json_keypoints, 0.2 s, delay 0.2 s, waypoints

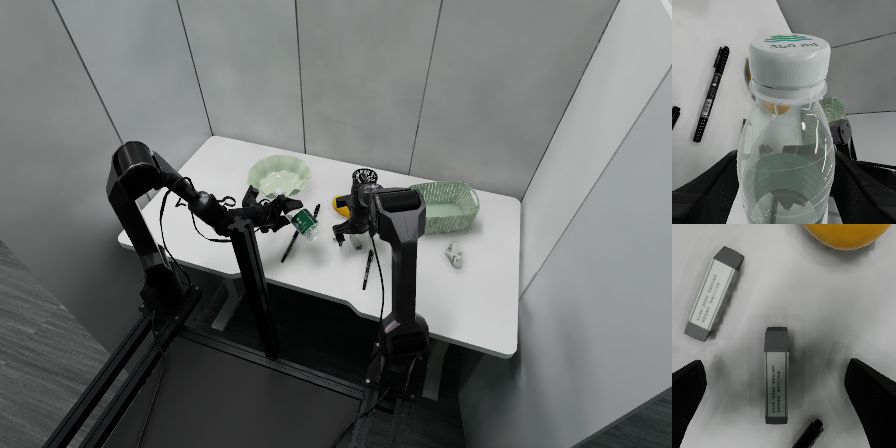R 354 -99 28, 16 12 -98, 62 -79 0, 94. L 300 71 138, 75 -53 -40, 15 -44 88, 59. Camera -412 -293 945, 64 21 -74, 32 -95 0
{"right": {"points": [334.5, -114.1, 145.8, 318.9, -54.4, 28.1, 389.2, -144.2, 28.4]}, "left": {"points": [210.1, 134.9, 185.5, 306.0, 53.5, 173.1, 293.8, 88.7, 102.8]}}

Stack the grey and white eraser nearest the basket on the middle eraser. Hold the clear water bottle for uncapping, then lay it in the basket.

{"right": {"points": [307.6, -129.4, 215.1, 286.9, -66.5, 99.8, 364.2, -151.1, 96.8]}, "left": {"points": [211.8, 132.9, 192.7, 307.4, 54.4, 180.1, 300.0, 81.9, 121.4]}}
